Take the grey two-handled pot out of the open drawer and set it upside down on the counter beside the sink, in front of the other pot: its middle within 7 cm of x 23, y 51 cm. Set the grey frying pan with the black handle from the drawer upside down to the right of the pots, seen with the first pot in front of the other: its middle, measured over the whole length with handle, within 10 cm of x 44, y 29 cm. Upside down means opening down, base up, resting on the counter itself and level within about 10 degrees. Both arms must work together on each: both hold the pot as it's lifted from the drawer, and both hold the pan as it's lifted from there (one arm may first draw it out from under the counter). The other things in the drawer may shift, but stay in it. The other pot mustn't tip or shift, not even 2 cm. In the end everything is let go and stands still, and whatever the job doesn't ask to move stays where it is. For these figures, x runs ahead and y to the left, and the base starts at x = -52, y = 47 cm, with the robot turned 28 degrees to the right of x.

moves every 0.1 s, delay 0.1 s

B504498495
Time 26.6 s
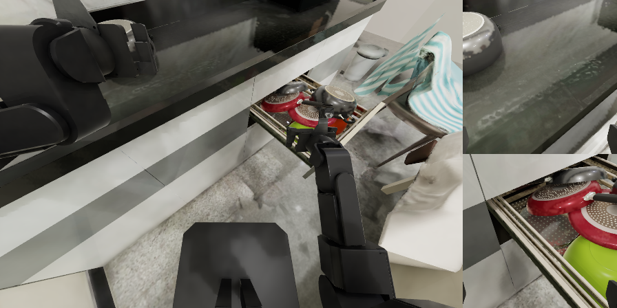C560 R563598332498541591600500503100e576605215 L450534329496534594600502503099e386530274

R499504499 B509495493
R499504499 B513493491
R500503499 B516491489
B517489489
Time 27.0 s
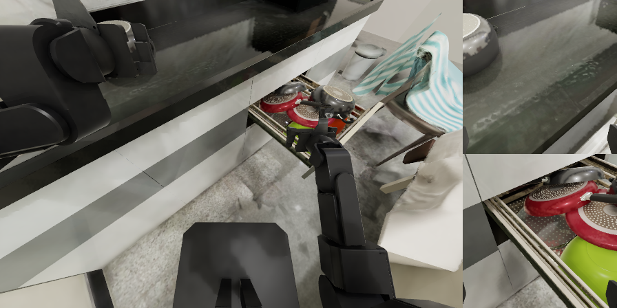C560 R563598332498541591600500503100e576605215 L450534329496534594600502503099e386530274

B518489489
B518489489
B518489489
B518489489
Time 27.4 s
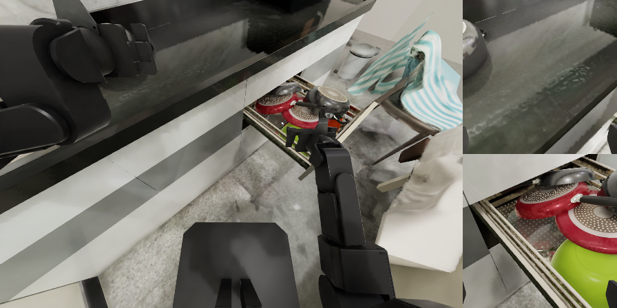C560 R563598332498541591600500503100e576605215 L450534329496534594600502503099e386530274

B518489489
B518489489
B518489489
B518489489
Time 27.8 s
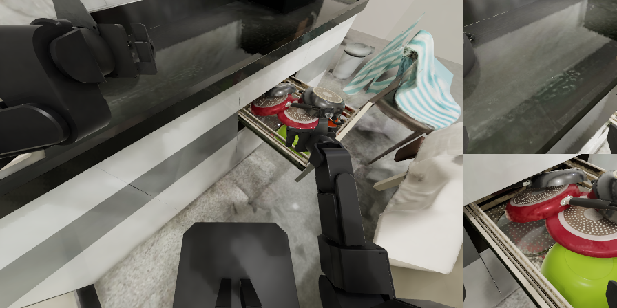C560 R563598332498541591600500503100e576605215 L450534329496534594600502503099e386530274

B518489489
B517489489
B517489489
B517489489
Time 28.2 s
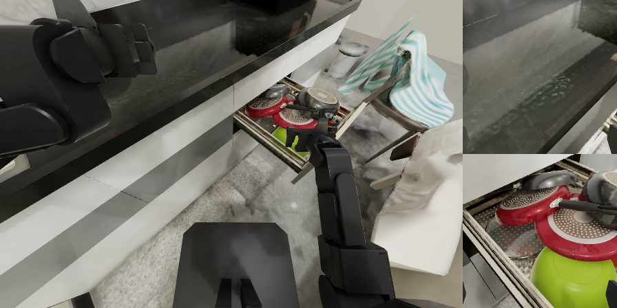C560 R563598332498541591600500503100e576605215 L450534329496534594600502503099e386530274

B518489489
B518489489
B518489490
B518489490
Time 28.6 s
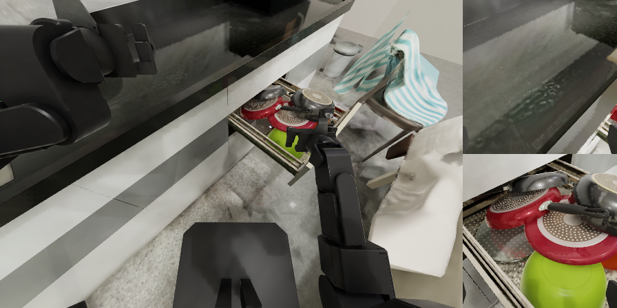C560 R563598332498541591600500503100e576605215 L450534329496534594600502503099e386530274

B518489489
B518489489
B518489489
B518489489
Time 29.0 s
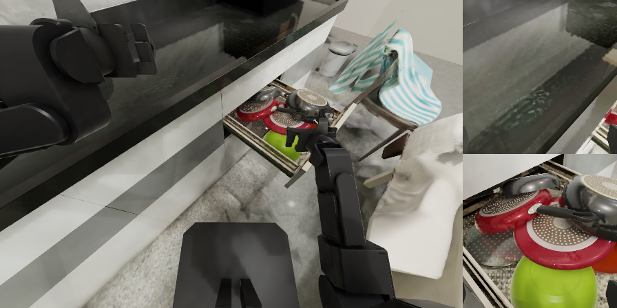C560 R563598332498541591600500503100e576605215 L450534329496534594600502503099e386530274

B518489489
B518489489
B518489489
B518489489
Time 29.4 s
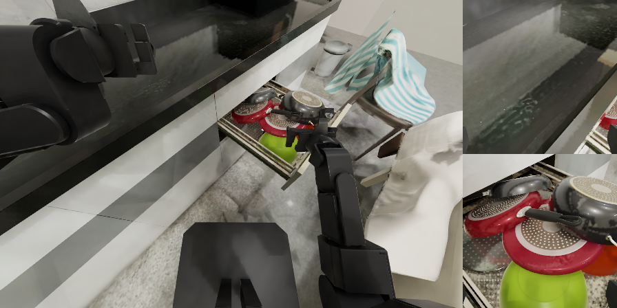C560 R563598332498541591600500503100e576605215 L450534329496534594600502503099e386530274

B518489489
B518489489
B518489489
B518489489
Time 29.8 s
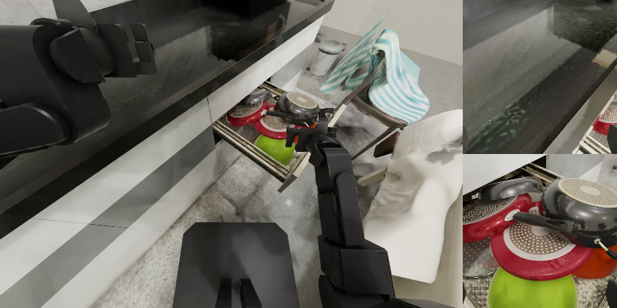C560 R563598332498541591600500503100e576605215 L450534329496534594600502503099e386530274

B518489489
B518489489
B518489489
B518489490
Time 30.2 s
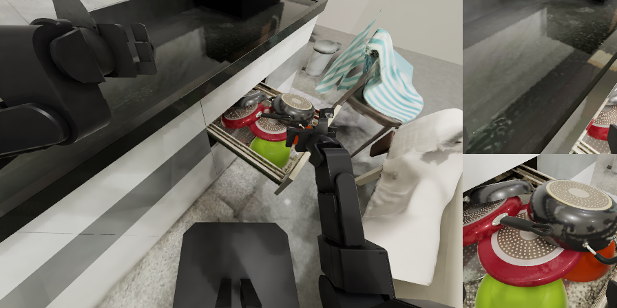C560 R563598332498541591600500503100e576605215 L450534329496534594600502503099e386530274

B518489490
B518489489
B518489489
B518489489
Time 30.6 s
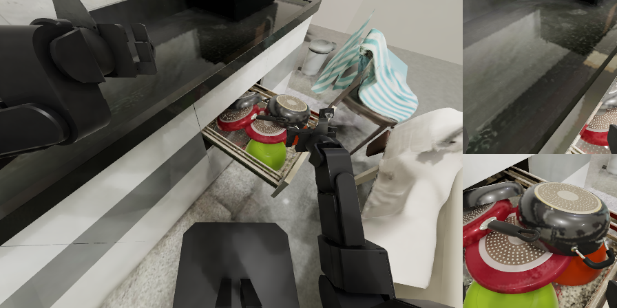C560 R563598332498541591600500503100e576605215 L450534329496534594600502503099e386530274

B518489489
B518490489
B518490489
B518490489
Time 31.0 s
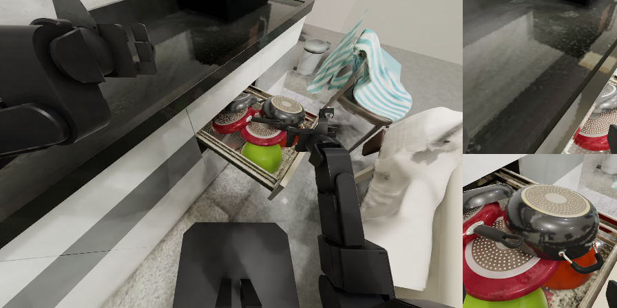C560 R563598332498541591600500503100e576605215 L450534329496534594600502503099e386530274

B518489489
B518489490
B518489489
B518489489
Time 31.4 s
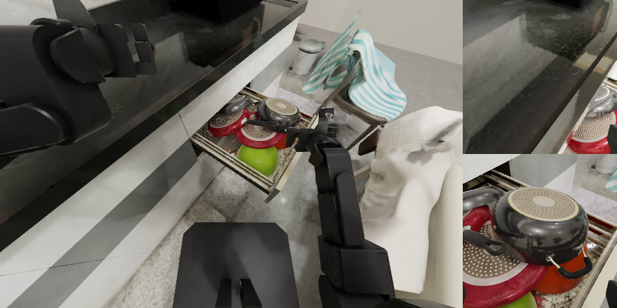C560 R563598332498541591600500503100e576605215 L450534329496534594600502503099e386530274

B518489489
B518489489
B518489489
B518489489
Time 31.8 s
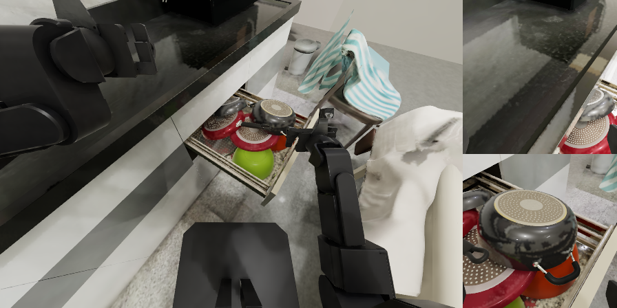C560 R563598332498541591600500503100e576605215 L450534329496534594600502503099e386530274

B518489489
B518489489
B518489489
B518489489
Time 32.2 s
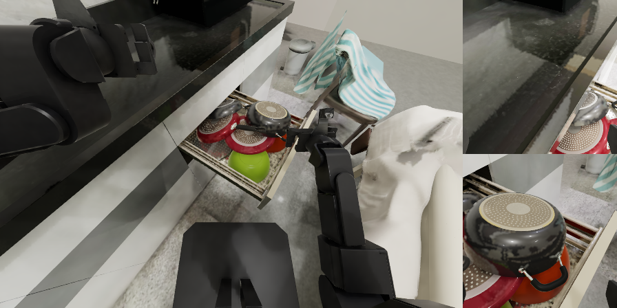C560 R563598332498541591600500503100e576605215 L450534329496534594600502503099e386530274

B518490489
B519490489
B519490489
B519489490
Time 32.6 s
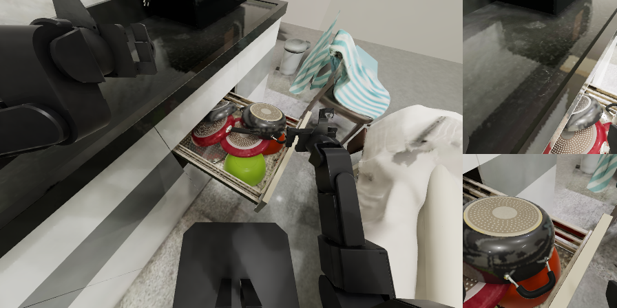C560 R563598332498541591600500503100e576605215 L450534329496534594600502503099e386530274

B518489490
B518489489
B518489489
B518489489
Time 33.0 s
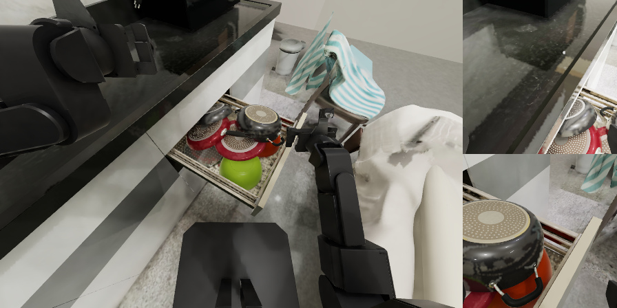C560 R563598332498541591600500503100e576605215 L450534329496534594600502503099e386530274

B518489489
B518489489
B518489489
B518490489
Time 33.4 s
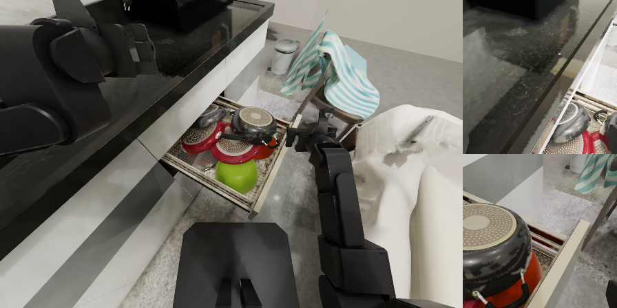C560 R563598332498541591600500503100e576605215 L450534329496534594600502503099e386530274

B518490489
B519490489
B519489489
B519489489
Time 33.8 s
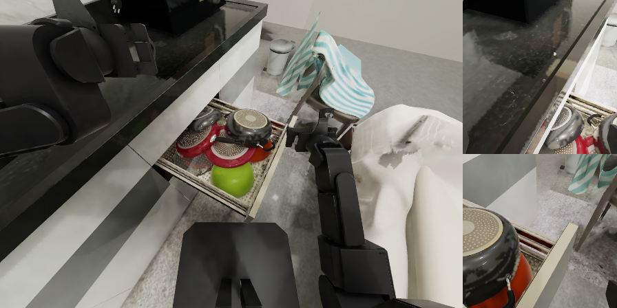C560 R563598332498541591600500503100e576605215 L450534329496534594600502503099e386530274

B519489490
B518489490
B518489489
B518489489
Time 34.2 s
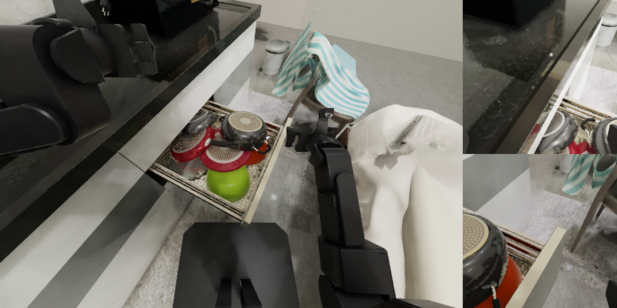C560 R563598332498541591600500503100e576605215 L450534329496534594600502503099e386530274

B518490489
B518490489
B518490489
B518490489
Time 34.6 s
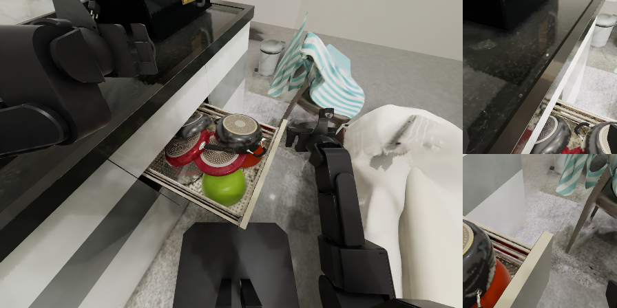C560 R563598332498541591600500503100e576605215 L450534329496534594600502503099e386530274

B518489489
B519489489
B519489489
B519489490
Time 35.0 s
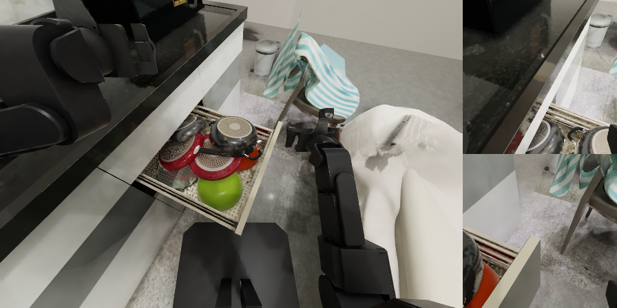C560 R563598332498541591600500503100e576605215 L450534329496534594600502503099e386530274

B519489490
B518490489
B518490489
B518490489
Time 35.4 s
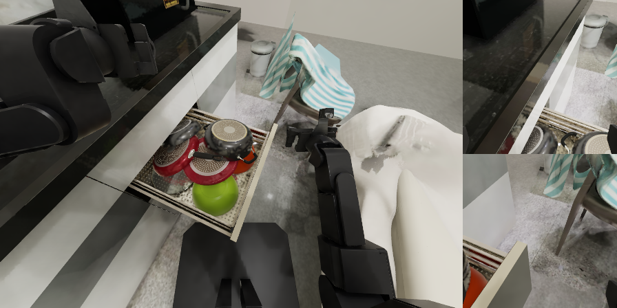C560 R563598332498541591600500503100e576605215 L450534329496534594600502503099e386530274

B518489489
B518489489
B519489489
B519489489
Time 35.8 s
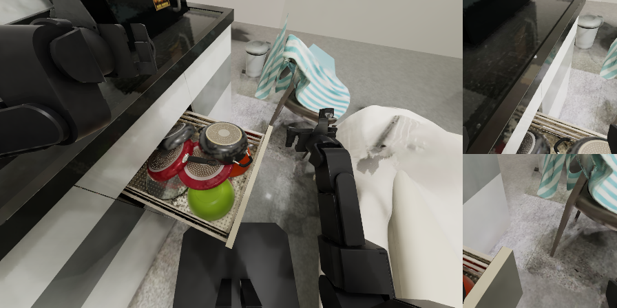C560 R563598332498541591600500503100e576605215 L450534329496534594600502503099e386530274

B519490489
B519490489
B518490489
B518490489
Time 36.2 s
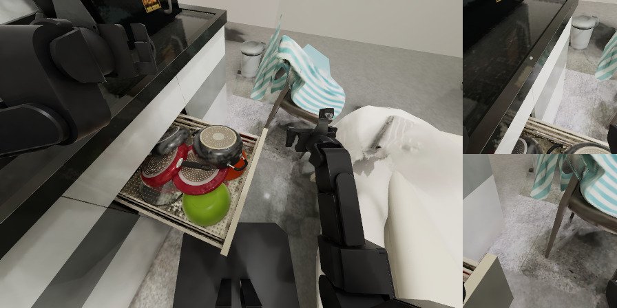C560 R563598332498541591600500503100e576605215 L450534329496534594600502503099e386530274

B518489489
B518489489
B519489490
B519489490
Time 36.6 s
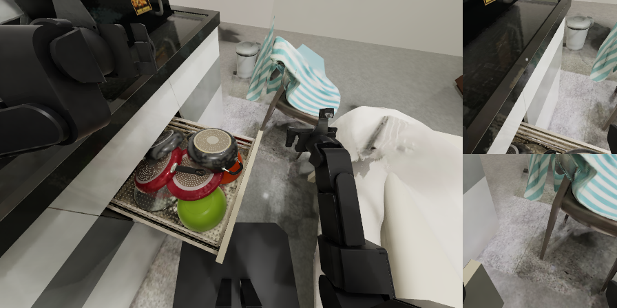C560 R563598332498541591600500503100e576605215 L450534329496534594600502503099e386530274

B519490489
B514492492
B510495495
B505497498
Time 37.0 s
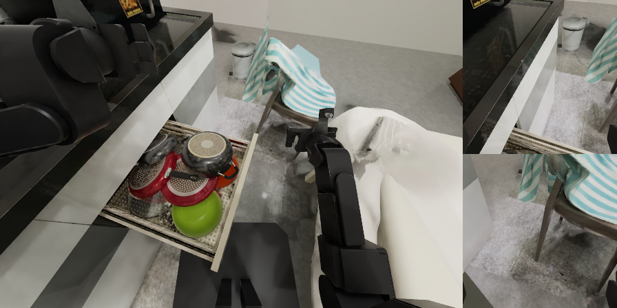C560 R563598332498541591600500503100e576605215 L450534329496534594600502503099e386530274

hold
hold
hold
R496497497497497499500
R492494494494493498500
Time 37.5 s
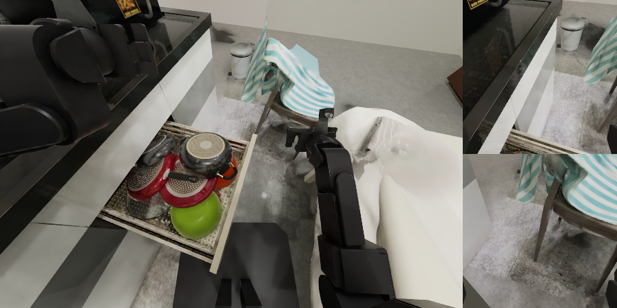C560 R563600331497544590600500504100e578605216 L450534329496534594600502503099e386530274

R487487492493489497492 L503506501496502502500
R485481490492486495492 L507512501492504503500
R482476491492485496490 L509517502489506504490
R483475492493486495495 L511521503486507505490
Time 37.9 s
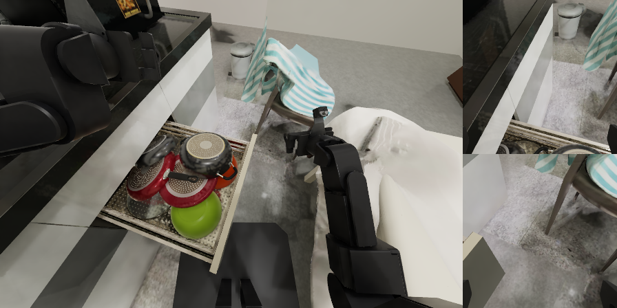C560 R558599326486558580598498519090e582603218 L452539329499543590600506498097e386530274

R483477491492486495492 L511520505487506505489
R482479490492485496494 L512523506486507506494
R483478492492486496492 L514521507486508506490
R483480491491486495495 L513520507486507505493e507486512
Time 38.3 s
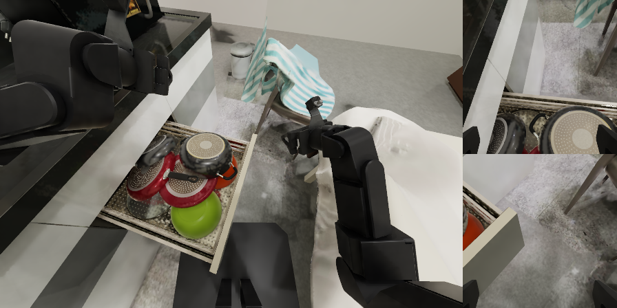C560 R551593320474571566592497539079e590600227 L457549329505562578598513484082e386530275

R482479491492485496492e531480538 L514519508486506505489e509481515
R484480491492485496494e564456548 L513518508487507507493
R488483489492485492491 L514524507485508506489
R487484488492484490494 L512524507485507506493
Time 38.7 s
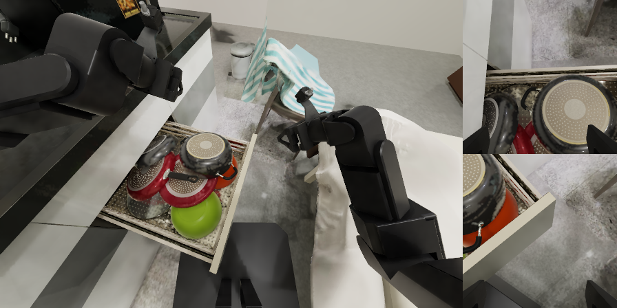C560 R545586315467583545582501558067e606587245 L463559330508580560593516467066e390525280

R480485486491484494491e538437555 L511525508485506507488e514483517
R482487486491483494494e526440551 L512525509486507507492e516479520
R486489488491485493490 L508524512487507508488
R483491488490486494494 L507530511485506506492
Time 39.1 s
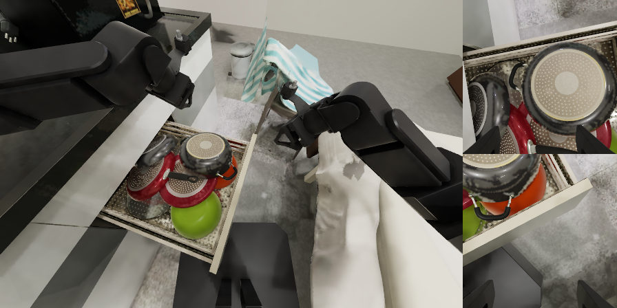C560 R537582309464590526569507572056e620566263 L467569331506591542588515454052e394522285

R479494487489485495488e496458541 L504536513485506507485
R480495490491485494491e492459540 L502540513484506507489e521492518
R477503491491486494489 L496546515484505507492e521492518
R472510489490486495494 L489545522488506509500
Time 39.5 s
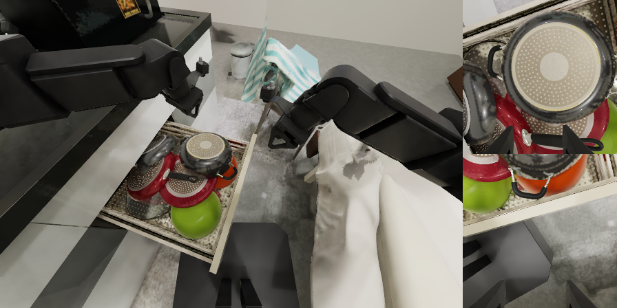C560 R529579303467594504553515584041e618552278 L470584332502598518580509440034e400523290

R464524487491488496500e468493532 L483547525490503506500
R465533493495491496500e467497528 L478553523491501505500
R470542498499496497500 L471557518492499504500
R471549500502500499500 L468556518494498503500e513515506
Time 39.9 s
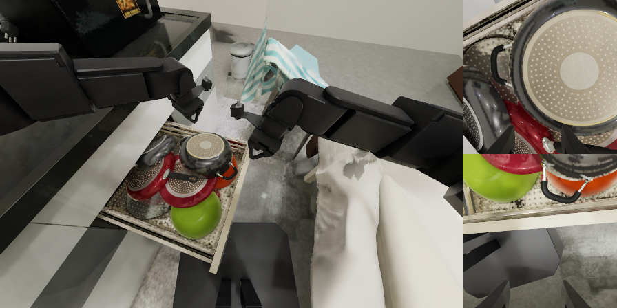C560 R515589299471595491540520589036e607550288 L464601341497600507573507432033e406525295

R476555498503502500500 L466552520497498502500e513515506
R477557498504503500500e477518504 L464550521498498503500
R481549499503503500500e479513504 L468546517498498503500
R485543502504502499500 L471542514498498503500
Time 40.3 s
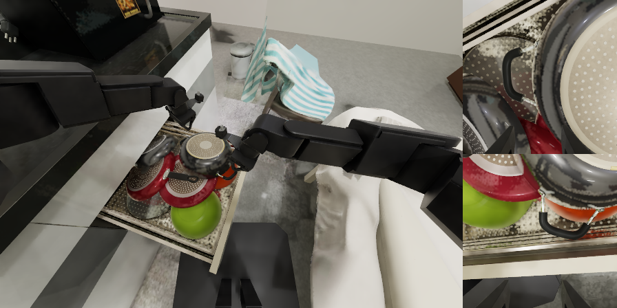C560 R505609298469595498542516589036e598559289 L453620349497600503573504432033e410531296

R487532504504503500500 L479531512498498503500
R490529499502502499500 L482525510499498503500
R493518499 L489518506
R496511501 L492513502
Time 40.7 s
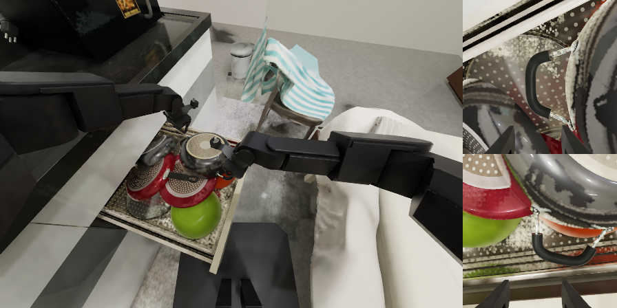C560 R500621299468595503545512588036e592564289 L445630353495600502574505433033e415536298

R499506502 L497509500
R499503501 L501506499
R499502499 L503505498
R498502499 L503505497
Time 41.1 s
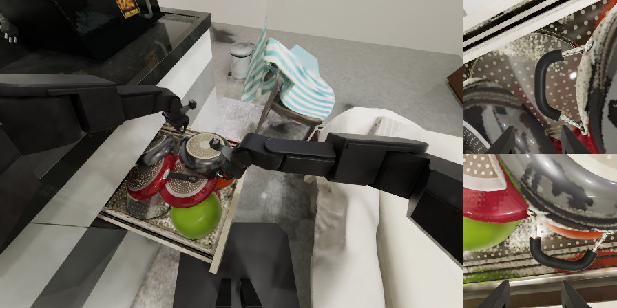C560 R499622300468595504546512588036e591565289 L443631354494600502575505434033e416537298

R498502499 L503505497
R498502499 L503505497
R499502500 L503505497
R499502500 L503505497
L503504498
L501502499
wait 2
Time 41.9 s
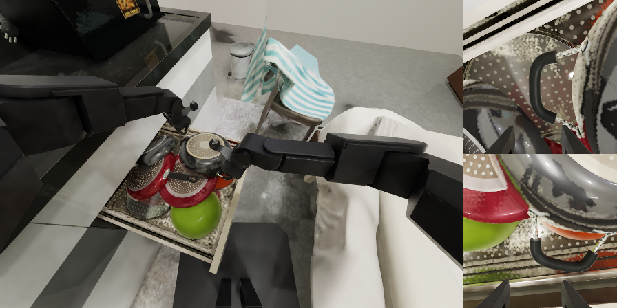C560 R499623300468595504546512588036e590566289 L444632353494600501574505433033e417538298

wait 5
R497511497502501500500 L494512500498499498500
R494522494504502501500 L490523500497499497500
R492530491 L489530500498497499500
R494528496 L494526500
R495521504 L498521501
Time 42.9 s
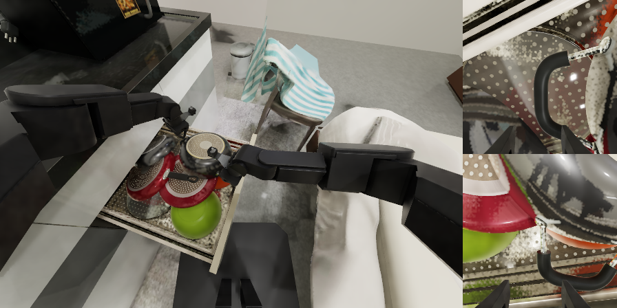C560 R496632298467594507546510588036e587570287 L441642353497600499574501433033e421543299

R498514505501501499500 L500513501
R498512501 L499511501
R498511501 L499510501
R497510501 L500511500
